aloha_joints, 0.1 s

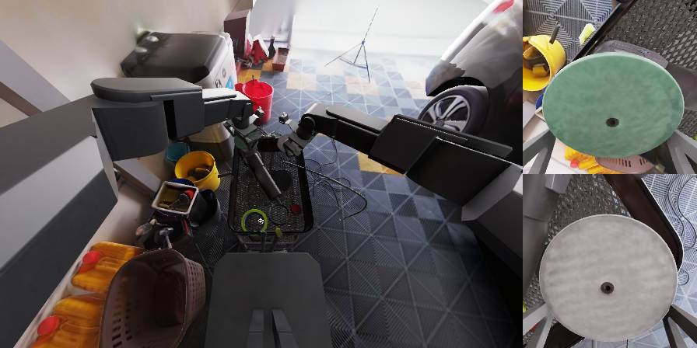R joints -54 22 74 -62 -57 12 64, 636 -105 142, 13 16 -98, 78 -63 0, 95. L joints 68 -9 -102 38 81 -12 -68, 671 106 137, -4 7 -100, -72 -70 -2, 99. Torso joints 41. Base. Camera 218 25 656, 50 1 -87, 0 -100 -1
[1.188, -0.149, -1.777, 0.658, 1.409, -0.206, -1.178, 0.99, -0.943, 0.381, 1.283, -1.085, -0.989, 0.204, 1.126, 0.95, 0.041, 0.000, 0.000, 0.000]

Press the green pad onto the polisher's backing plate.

[1.188, -0.149, -1.778, 0.666, 1.407, -0.189, -1.178, 1.00, -0.943, 0.381, 1.283, -1.085, -0.989, 0.204, 1.126, 0.85, 0.041, 0.000, 0.000, 0.000]
